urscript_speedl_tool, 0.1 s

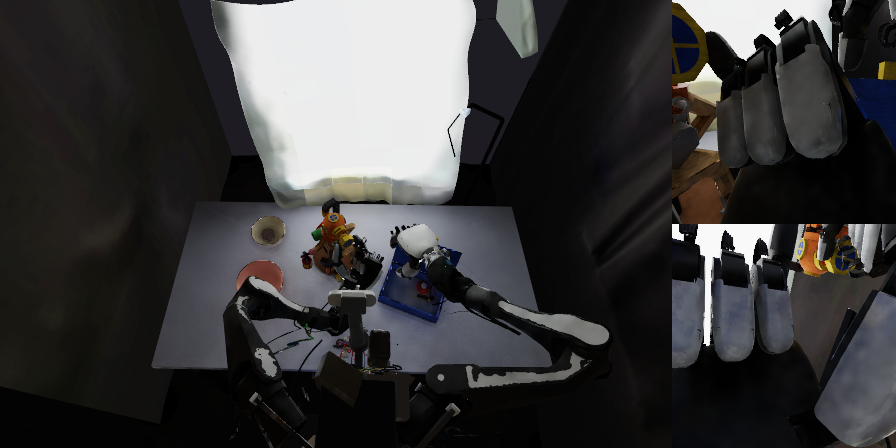R 162 1004 515, -66 75 5, 20 23 -95, 59, tips 31 117 77, 34 32 83, 22 77 10, 38 76 -3, 52 74 -17. L 17 993 558, -50 -34 80, 85 -3 52, 40, tips 32 -101 75, 33 -35 78, 21 -71 12, 36 -70 -1, 51 -70 -13. Camera 1200, -1 85 53, 100 2 0

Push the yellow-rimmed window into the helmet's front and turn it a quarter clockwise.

speedl(in_tool([0.000, 0.000, 0.000, 0.00, 0.00, 0.00]), a=5) # right
rq_move(77) # right
set_thumb([0.000, 0.000, 0.000]) # right
set_index([0.000, 0.000, 0.000]) # right
set_middle([0.000, 0.000, 0.000]) # right
set_ring([0.000, 0.000, 0.000]) # right
set_little([0.000, 0.000, 0.000]) # right
speedl(in_tool([0.005, -0.003, 0.016, 0.01, 0.02, 0.02]), a=5) # left
rq_move(255) # left
set_thumb([0.000, 0.000, 0.000]) # left
set_index([0.000, 0.000, 0.000]) # left
set_middle([0.000, 0.000, 0.000]) # left
set_ring([0.000, 0.000, 0.000]) # left
set_little([0.000, 0.000, 0.000]) # left
